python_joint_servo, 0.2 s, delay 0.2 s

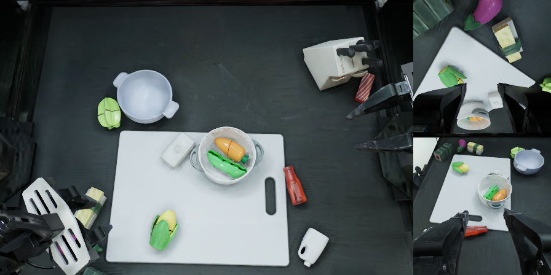R joints 1 -68 62 6 32 -6, -23 -231 237, -9 89 -45, 99 10 0, 42. L joints -41 -9 35 24 62 93, -131 189 117, 23 -29 -93, 81 58 2, 42. Camera -225 13 761, 35 -2 -94, -2 -100 1
right.servo_j([0.024, -1.194, 1.084, 0.111, 0.566, -0.110])
right.gripper.move(0.042)
left.servo_j([-0.710, -0.161, 0.617, 0.412, 1.080, 1.619])
left.gripper.move(0.042)

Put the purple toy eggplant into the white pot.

left.servo_j([-1.146, -0.269, 0.899, 0.604, 0.947, 1.530])
